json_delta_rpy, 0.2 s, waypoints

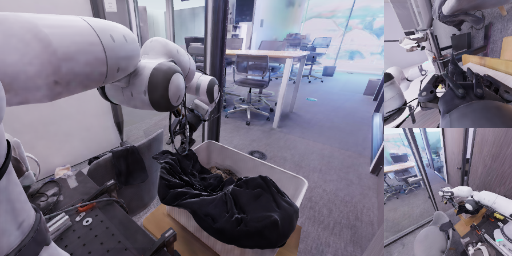R 475 174 202, -89 -11 -45, 46 -19 -87, 61. Camera 64 -299 581, 67 61 -43, 67 -74 -1

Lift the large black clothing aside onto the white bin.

{"arm": {"position": {"x": -8.2, "y": -0.1, "z": -4.0}, "rotation": {"roll": 0.2, "pitch": 1.1, "yaw": -0.2}, "grip": 0.70}}
